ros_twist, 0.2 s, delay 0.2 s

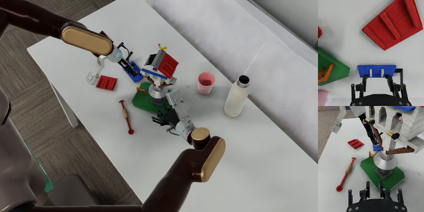R 531 -42 100, 5 87 -48, 100 -7 -2, 22. L 563 222 45, 42 -1 -91, 3 100 0, 50. Camera 154 -519 1218, 30 39 -87, 80 -60 0

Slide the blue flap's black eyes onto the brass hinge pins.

right_twist: {linear: {x: 0.000, y: 0.000, z: 0.000}, angular: {x: 0.00, y: 0.00, z: 0.00}}
right_gripper: {position: 0.023}
left_twist: {linear: {x: 0.013, y: 0.000, z: -0.025}, angular: {x: 0.00, y: 0.00, z: 0.00}}
left_gripper: {position: 0.052}
